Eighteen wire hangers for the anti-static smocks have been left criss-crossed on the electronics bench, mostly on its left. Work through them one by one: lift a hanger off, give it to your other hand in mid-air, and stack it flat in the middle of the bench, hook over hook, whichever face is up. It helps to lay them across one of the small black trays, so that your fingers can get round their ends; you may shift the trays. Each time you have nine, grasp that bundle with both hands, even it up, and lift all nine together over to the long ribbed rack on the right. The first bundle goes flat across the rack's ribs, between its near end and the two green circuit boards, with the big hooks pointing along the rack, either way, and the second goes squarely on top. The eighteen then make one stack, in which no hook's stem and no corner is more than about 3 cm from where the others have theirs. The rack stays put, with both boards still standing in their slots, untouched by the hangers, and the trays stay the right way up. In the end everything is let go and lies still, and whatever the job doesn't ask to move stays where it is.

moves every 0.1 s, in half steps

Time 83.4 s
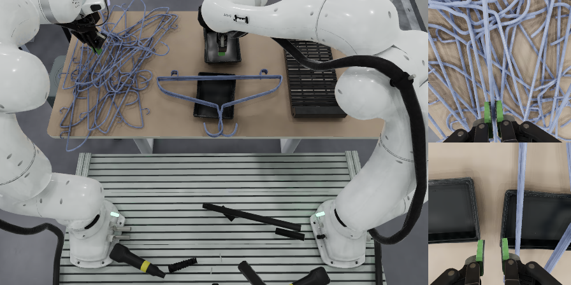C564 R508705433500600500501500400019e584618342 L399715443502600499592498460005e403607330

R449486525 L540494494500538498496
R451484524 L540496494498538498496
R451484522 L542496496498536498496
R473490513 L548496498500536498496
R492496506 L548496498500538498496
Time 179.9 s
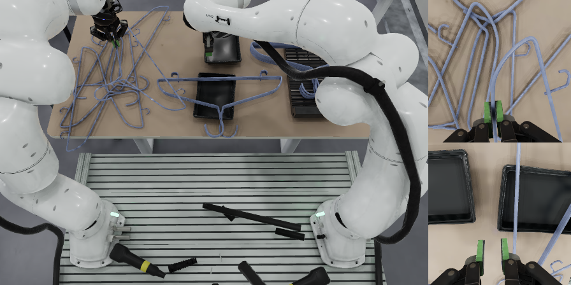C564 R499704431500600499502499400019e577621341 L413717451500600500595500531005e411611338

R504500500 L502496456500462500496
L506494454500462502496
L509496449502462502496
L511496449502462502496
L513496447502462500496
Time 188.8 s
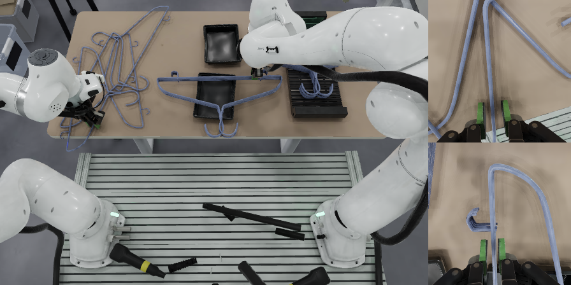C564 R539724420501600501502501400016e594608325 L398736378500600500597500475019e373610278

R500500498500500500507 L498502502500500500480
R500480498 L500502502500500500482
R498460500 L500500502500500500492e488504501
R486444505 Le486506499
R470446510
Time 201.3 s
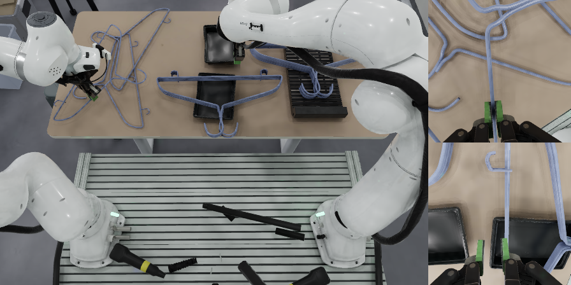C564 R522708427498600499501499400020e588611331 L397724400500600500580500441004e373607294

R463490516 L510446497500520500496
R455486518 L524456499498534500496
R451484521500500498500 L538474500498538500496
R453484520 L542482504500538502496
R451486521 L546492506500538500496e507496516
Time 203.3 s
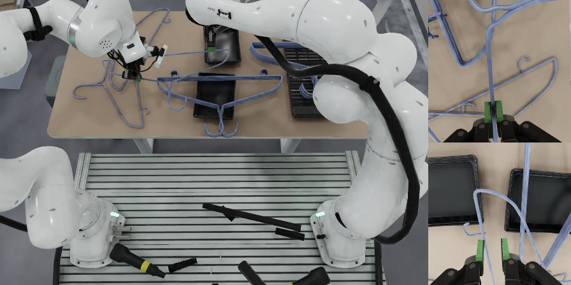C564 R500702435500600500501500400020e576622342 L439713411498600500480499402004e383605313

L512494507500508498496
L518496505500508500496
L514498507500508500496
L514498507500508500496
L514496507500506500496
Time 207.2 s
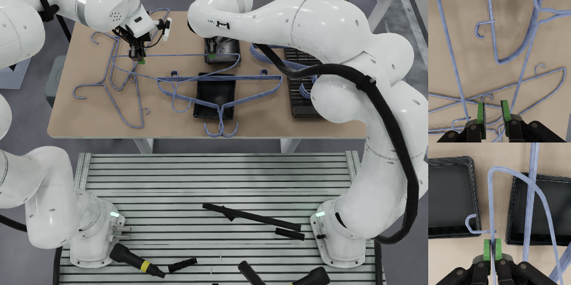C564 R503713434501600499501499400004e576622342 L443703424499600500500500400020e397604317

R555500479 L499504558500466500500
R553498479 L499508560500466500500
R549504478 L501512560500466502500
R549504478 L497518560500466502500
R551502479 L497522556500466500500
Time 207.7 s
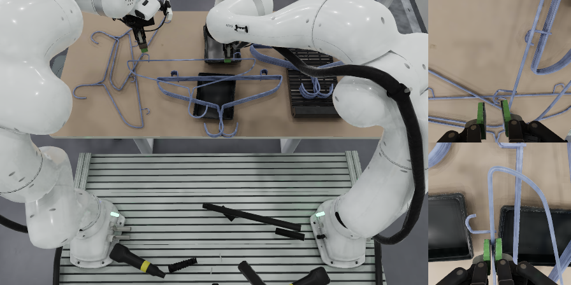C564 R516713429501600499501499400004e584615336 L442706439499600500531500405020e417607325

R551500479 L497520556500466500500
R549504479 L497520556500466500500
R549506478 L499520556500466500500
R549508479 L501522556500466500500
R549510479 L497522556500466500500
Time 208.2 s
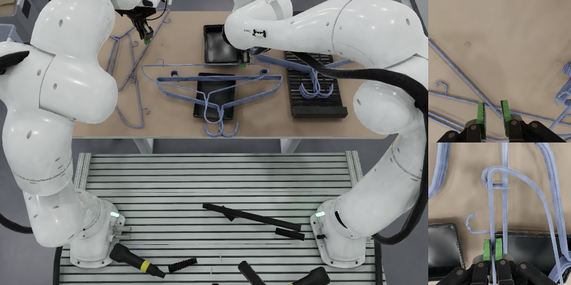C564 R529714425501600499501499400004e590610329 L441711453500600500560500420020e431615336

R547512480 L499522558500466500500e529542553
R547514480 L499522558500466500500e523542553
R529508487 L499520556500464500500
R510502494 L501520556500466502500
R496500498 L503522552500470502500
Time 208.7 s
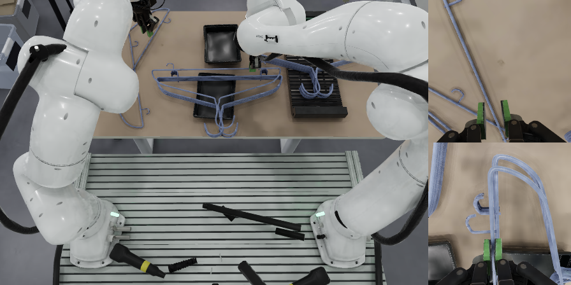C564 R536716422500600500501499400004e594607325 L441717467500600500582500443020e437626347

L498518546500474500500
L498512536500478500500
L499504520500488500500
L503506516500492502500
L499508516500490500500
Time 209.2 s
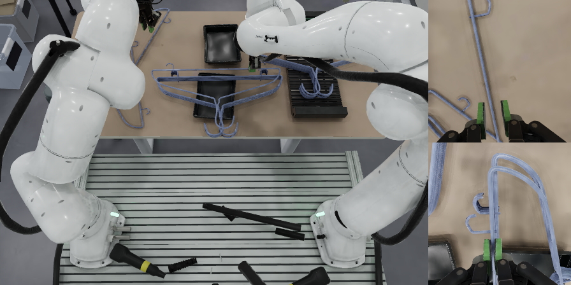C564 R536716422500600499501499400004e594607325 L440719473500600500590500456020e439632354

L499510520500492500500
L501508518500492500500
L501504516500492502500
L501506514500492502500
L499508516500492500500
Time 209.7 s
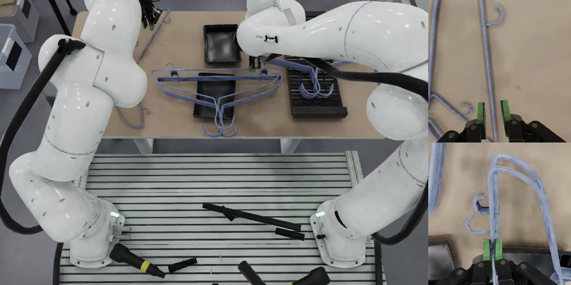C564 R536716422500600500501500400004e594607325 L440721477500600500593500463020e439636357

L499506512
L500502506
hold
hold
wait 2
R510510496 L500522502
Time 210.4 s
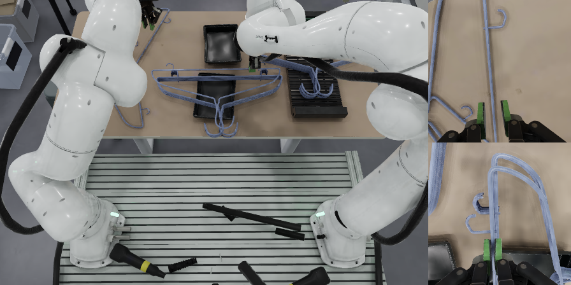C564 R536716422500600499501499400004e594607325 L440722478500600500593500464020e439638359

R520520491 L500542502
R520526491 L500554502
R512522495 L500548502
R504516498 L500534500
R502514502 L500530500
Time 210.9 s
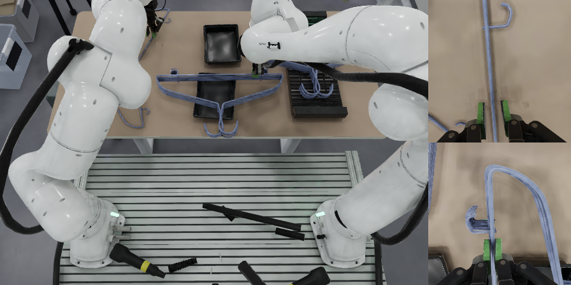C564 R539721420500600500501500400004e595607325 L440733478500600500594500465020e440641360

R500508504 L500524502
R500504504 L500518502
R500500502500498500516 L500510502
R500500502500498500516 L500506502
R500500500500500500515 L500504502
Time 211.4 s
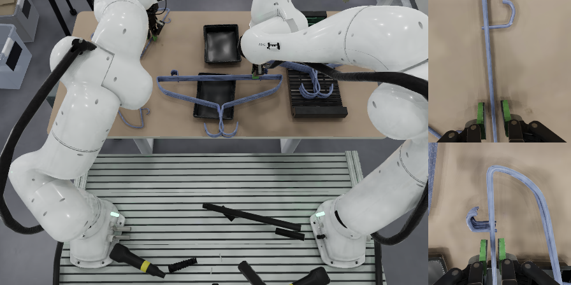C564 R540722420500600500501500400016e595607325 L440736478500600500594500465020e441642360

R500502500500500500507 L500506502
R500482500 L500504502500500500480
R500462500 L500502500500500500480
R486444505 L500502500500500500483
R474444509 L500502500500500500492
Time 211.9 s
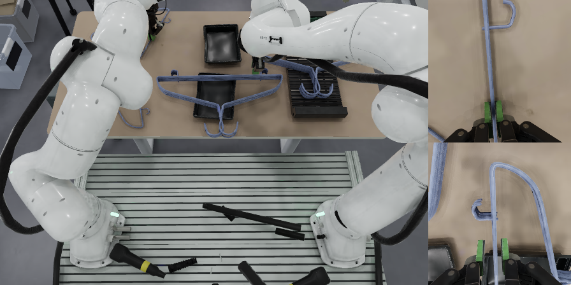C564 R538714421500600500502500400019e595607324 L440736478500600500594500465004e441642360

R461462516
R457476520
R453486522 L500482500
R453486524 L500462500
R459486520 L500434500
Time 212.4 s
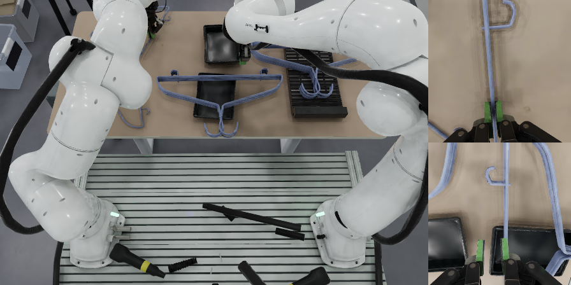C564 R526708426500600500502500400019e590610329 L440732479500600500594500465004e440641360

R465488518 L496422498498498502496
R471490513 L498434498
R465488518 L504446502500482502496e486486499
R459486522 L508452504500468500496e488490501
R453486524 L514460497500464500496
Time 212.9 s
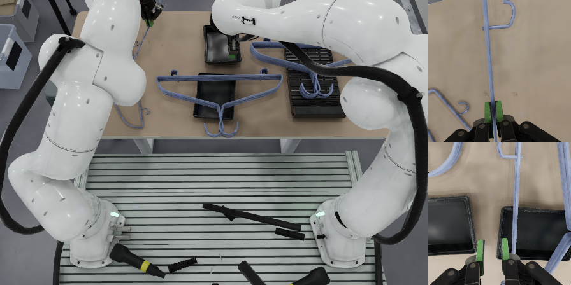C564 R517705431500600500502500400019e585614334 L441718479500600500598500480004e438637359

R453486524 L517476489498464500496
R455484524 L521490487500462500496
R455484522 L519492485500462502496
R455486522 L515492485500464502496
R453486524 L517492481500464500496
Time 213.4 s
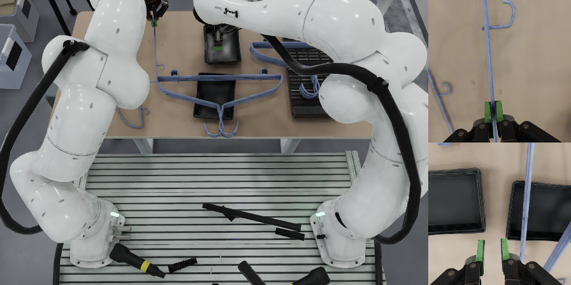C564 R505702437500600500502500400019e578620341 L447716475499600499599501515004e441637356

R473490515 L513492481500462500496
R494494506 L511490479500462500496
R506498500 L511490477500464500496
R504498500 L511492475500464500496
L509492474500464500496
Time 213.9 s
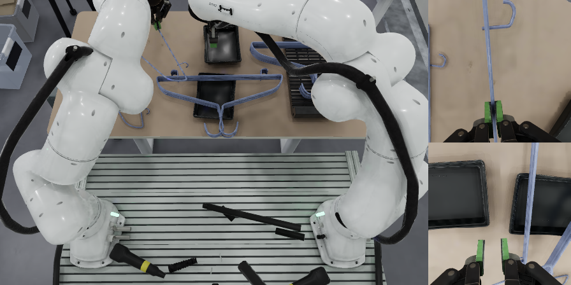C564 R502701438500600500501500400019e576623344 L450715470500600499588501547004e443634352

L509492474500464500496e501476476
L509492472500462500496e499474472
L506490470500462500496
L508492468500464500496
L508492466502464500496
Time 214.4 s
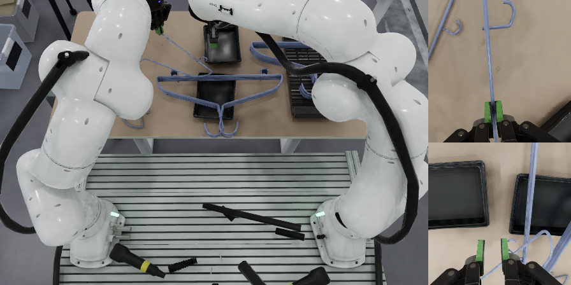C564 R503701438500600500501500400019e576622343 L453714463500600499567501575004e445629346

L506492464502462500496
L506492460500464500496
L508494460500464500496
L508494460500462500496
L508492456502462498496
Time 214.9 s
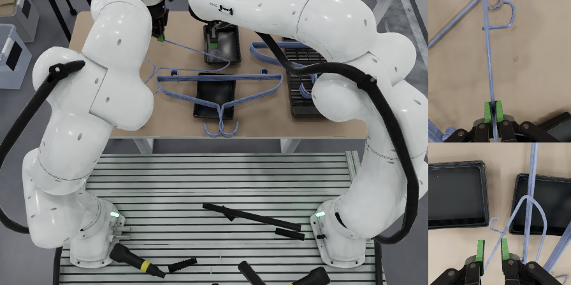C564 R503701438500600500501500400019e576622343 L455713453500600499537501593004e446624337

L508492454502464498496e490468456
L508492454500466500496
L504494460500472502496
L504494470500478500496
L505496474500482500496
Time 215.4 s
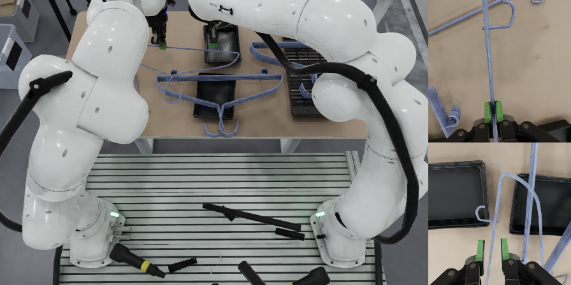C564 R503701438500600500501500400019e576622343 L457712443501600499511501599004e446619328

L501496480500486500496
L503494484502490500496
L503496484500492500496
L501496484500492500496
L501496484500490500496
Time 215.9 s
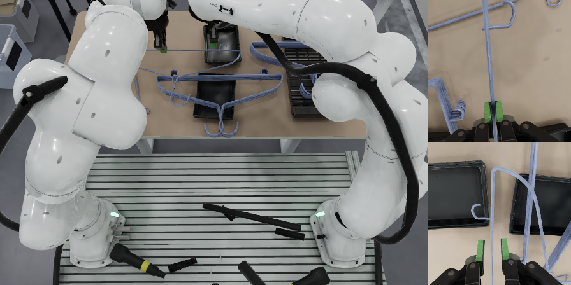C564 R503701438500600500501500400019e576622343 L459712440501600500502500600004e445618324

L503496484500492500496
L501496490
L498496498
L496496498
L498498498
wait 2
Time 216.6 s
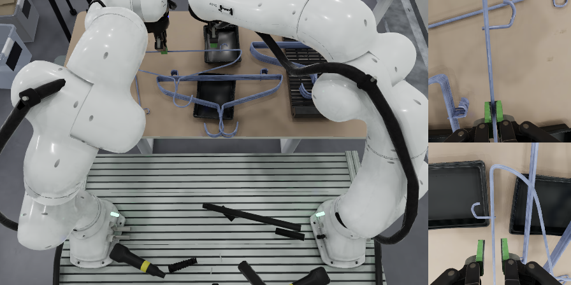C564 R503701438500600500501500400019e576622343 L459712438501600500500500600004e445617323

hold
hold
hold
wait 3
R500518498500502500500
R502538498
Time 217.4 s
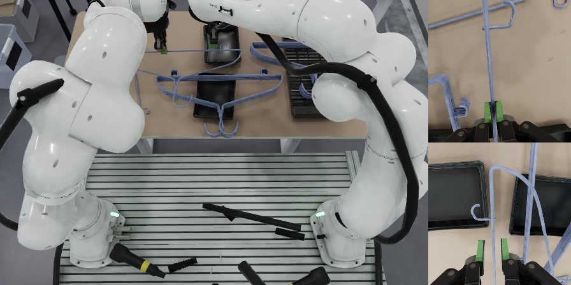C564 R503703438500600500501500400019e576623344 L459711438501600500500500600004e445617323

R500544498
R500536500
R500522502
R498518502
R498510502
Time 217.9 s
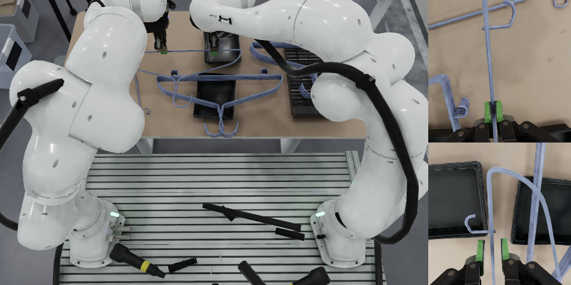C564 R503711438500600500500500400019e576623344 L459711438501600500500500600004e445617323

R500504502
hold
hold
R500500502500502500480
R500500502500502500480
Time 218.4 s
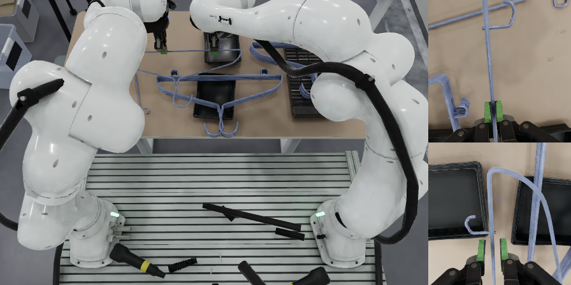C564 R503711438500600500500500400013e576623344 L459711438501600500500500600004e445617323

R498500500500500500482
R498502500500500500492
L500498500500500500516
L500498500500500498516
L494468504500508500515
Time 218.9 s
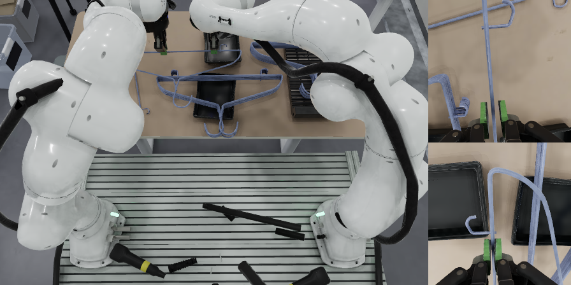C564 R503711438500600500500500400004e576623344 L459711438501600500501500600017e444617323

L488442507500518500506
L490446504500514500500
L478476509498520500500
L465500520500534502500
R519500489 L455500530500538500500
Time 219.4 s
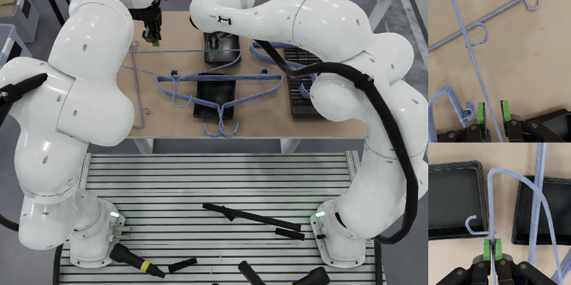C564 R503711438500600500500500400004e576623343 L453702442501600500523500597020e440615325

R539500480 L455500528500538500500
R551500471 L459512524498538500500
R549500472 L461518526498538500500
R547504474 L461524528500538500500
R547502476 L463528526500538502500
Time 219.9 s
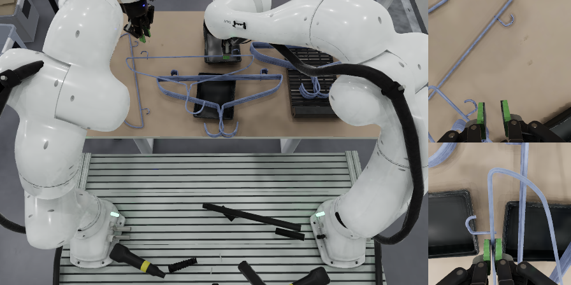C564 R515711432501600500499500400004e583616337 L442706448501600499556500583020e436616331

R547500476 L467532524500538502500
R547502474 L465532526500536500500e489508529
R547506474 L463528526500536500500e485508529
R547506474 L463528524500538500500
R545508474502498502496 L465528524500538500500
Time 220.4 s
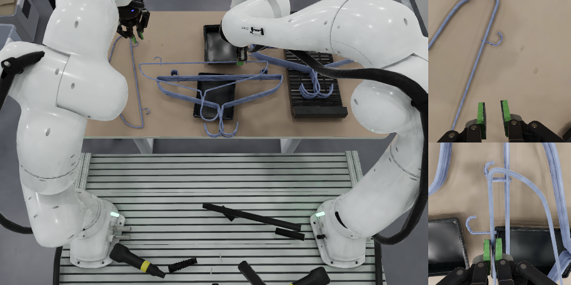C564 R527712426500600500499500400004e590610330 L432713454500600499581501559020e434618338

R545510474 L463530526500538500500
R543512476 L467528526500534500500
R535512480 L475524521500528498500
R525510485 L479520517500524498500
R514506491 L489512511500512500500
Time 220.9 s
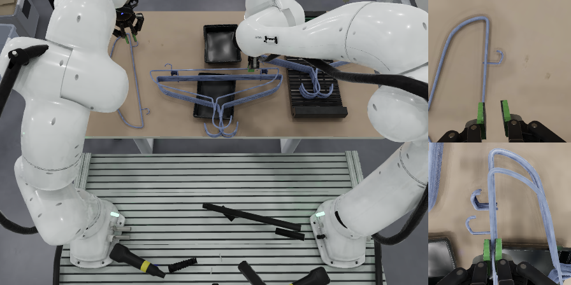C564 R535715421500600500500500400004e594607324 L425719459500600500593500536020e433620343

R506500498 L490510508500510500500
L492512508500512500500
L484514509500510500500
L489512511500510500500
L492510508500510500500
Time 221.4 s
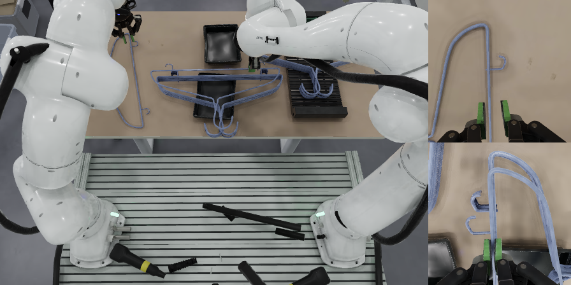C564 R536715421500600500500500400004e595607324 L423720460500600500596500527020e433621345

L490512508500510500500
L490510508500508500500
L494506506
L498504504
L500504502
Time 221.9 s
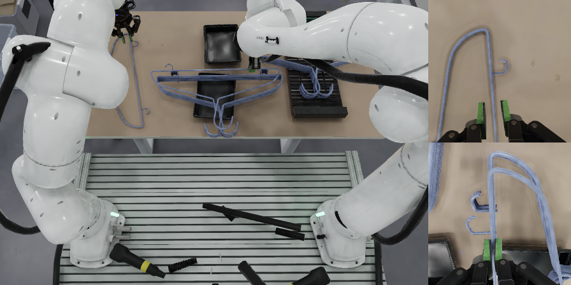C564 R536715421500600500500500400004e595607324 L421722461499600500597501522020e433622346

hold
hold
hold
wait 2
R512512497500498502496 L500520500
R524522497 L500540498
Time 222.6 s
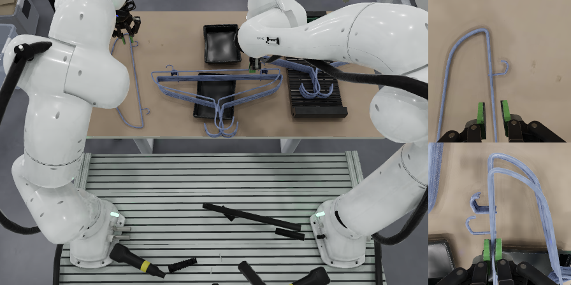C564 R537716420499600500501500400004e595607324 L421724461500600500597501522020e433623347

R524526497 L500552500
R512520499 L500548500
R500516498 L500534500
R500516500 L498530500
R500510502 L500522502
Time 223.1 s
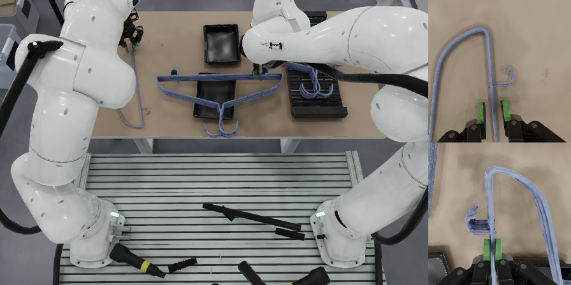C564 R540721420499600501501501400004e595607324 L421734461499600500597501522020e435626349

R498504502 L500516500
R500502502500498500516 L500508500
R500502502500498500516 L500504500
R500502502500500500515 L500504500
R500502502500500500507 L500506500
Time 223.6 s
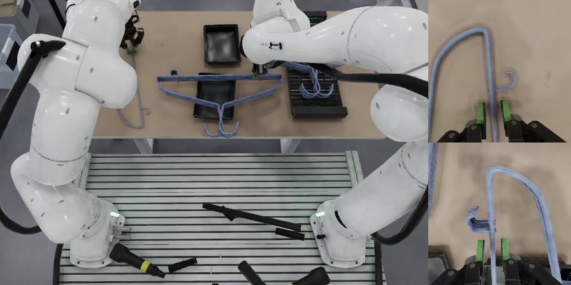C564 R540721420499600501502501400020e595607324 L421736461500600500597501522020e435627350

R500480502 L500504500500498500480
R498458502 L500502500500498500480
R482440503 L500502500500500500483
R466442504498500498500 L500504500500500500493
R450464509
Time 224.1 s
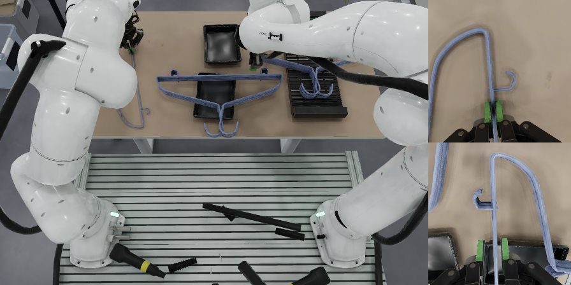C564 R535710421498600500502501400019e595606323 L421736461500600500597500523004e435627350

R449478515
R449486517 L500482500
R447482515 L500462500
R450482511500502496500 L500434498
R459486512 L498422496
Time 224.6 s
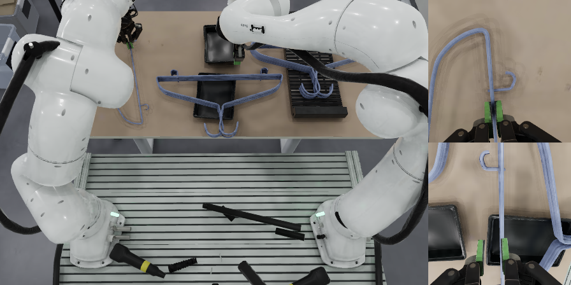C564 R521706424499600500501500400019e589610328 L421728462500600500597500523004e434624348

R466490510 L498432496
R461488512 L494440496500484500496e479478485
R453484512 L490442497500470500496e481480485
R443482515 L494454492500464502496
R447484515 L503474488498464502496
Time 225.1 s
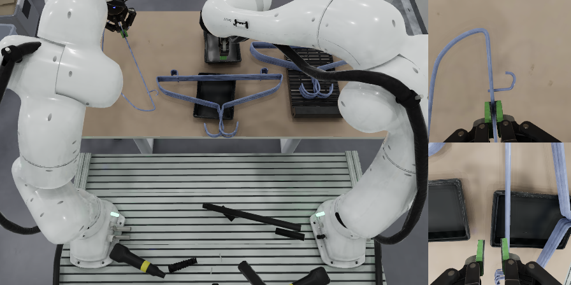C564 R509703427499600500501500400019e583614333 L420715461500600500590500543004e430620344

R449484515 L513492483500464502496
R447482515 L511492481500462502496
R468488510 L509490476500462500496
R492496504 L513492471500464500496
R506500500 L512492467502462500496
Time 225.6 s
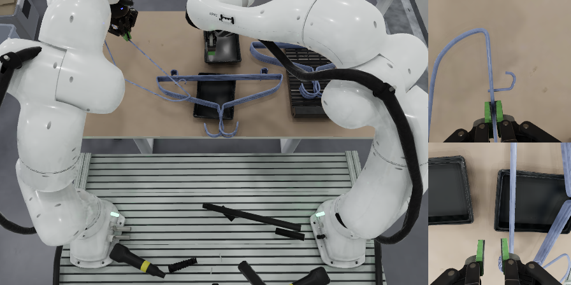C564 R501700429500600500501500400019e578618338 L424713456499600500570501571004e432618340

R504498500 L512492467502462502496
L514492461500464502496
L514490461500464500496e480474465
L516490457500462500496e472472461
L516492453500462500496
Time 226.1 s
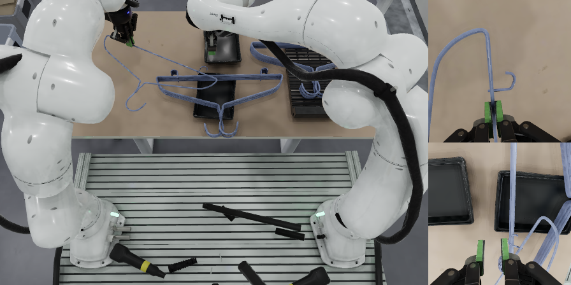C564 R501700429500600500501500400019e579618338 L428712446499600499541501591004e429612332

L520494451500464502496
L524494451502464502496
L522494453500466500496
L518494459500472500496
L512496467500478500496
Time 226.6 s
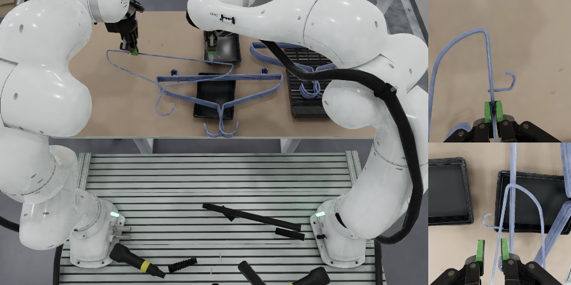C564 R501700429500600500501500400019e579618338 L434710435499600499512501599004e422607323

L509498480500490500496
L505500484500492500496
L505498488500490502496
L513498483500492500496
L507500486500492500496e454492498
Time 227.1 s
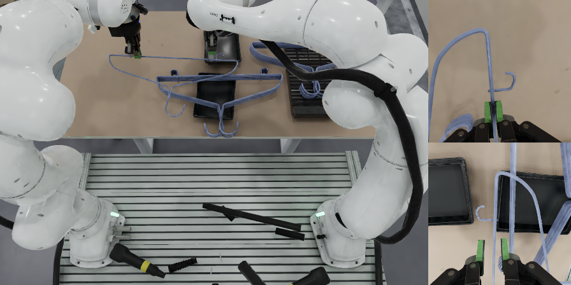C564 R501700429500600500501500400019e579618338 L437710431498600499504501600004e416605321

L505500486500492498496
L507500486500492500496
L507502488500492500496e498498496
L504500492e557500477
L502502494e569502476
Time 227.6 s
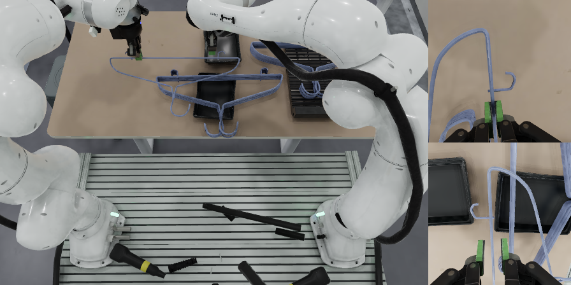C564 R501700429500600500501500400019e579618338 L438709429498600499499501600004e406604322

L502504496e565502479
Le561502481
Le561502483
Le557502485
Le557502485
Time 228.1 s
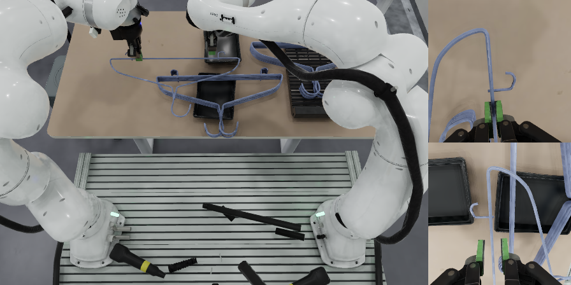C564 R501700429500600500501500400019e579618338 L438709429498600499498501600004e407604321

Le555502485
Le553502485
Le553502487
Le551502487
Le551502487
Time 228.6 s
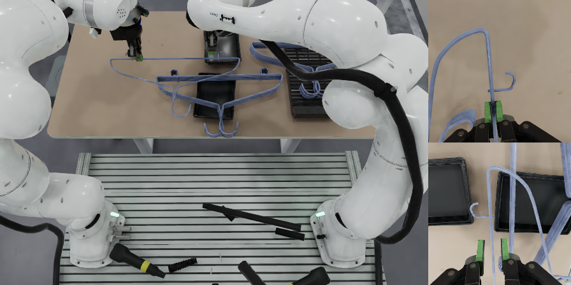C564 R501700429500600500501500400019e579618338 L438710429499600499498501600004e408604321

Le549502487
Le547502486
Le545502488
L498504498e544502490
L496510496e538504496
